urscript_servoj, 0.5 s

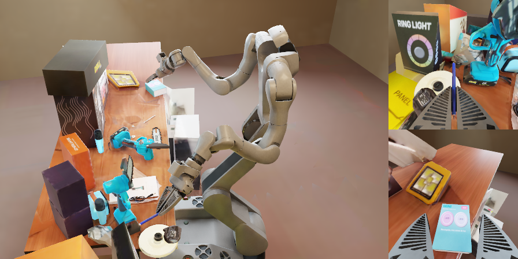R joints -62 4 30 -111 28 -74 -58, 316 -577 96, 41 -62 -68, -83 -56 2, 118. L joints 86 4 -31 -132 -39 79 42, 258 540 85, 60 49 -63, 62 -79 -2, 8. Base. Camera 172 1645 1228, -3 -82 -56, -100 4 0
servoj([-1.0837, 0.0614, 0.5263, -1.9334, 0.4808, -1.2933, -1.0065]) # right
rq_move(3) # right
servoj([1.4958, 0.0659, -0.5412, -2.3037, -0.6815, 1.3830, 0.7403]) # left
rq_move(238) # left
set_base([0.000, 0.000, 0.0000])

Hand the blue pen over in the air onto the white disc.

servoj([-1.0079, 0.1001, 0.5692, -1.8718, 0.3767, -1.2824, -0.9665]) # right
rq_move(0) # right
servoj([1.4537, 0.0468, -0.5623, -2.2690, -0.6924, 1.3830, 0.7928]) # left
rq_move(255) # left
set_base([0.000, 0.000, 0.0003])
